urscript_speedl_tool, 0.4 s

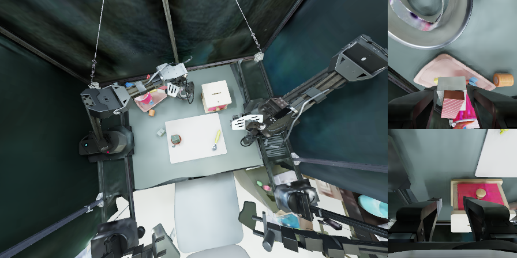R 240 584 170, -11 87 48, -98 0 -21, 30. L -158 611 342, -47 88 6, -15 -1 -99, 37. Camera 715, 0 99 16, 100 0 0

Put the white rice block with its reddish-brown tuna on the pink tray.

speedl(in_tool([0.000, 0.000, 0.000, 0.00, 0.00, 0.00]), a=5) # right
rq_move(130) # right
speedl(in_tool([-0.057, -0.070, 0.114, -0.56, -0.01, -1.07]), a=5) # left
rq_move(170) # left
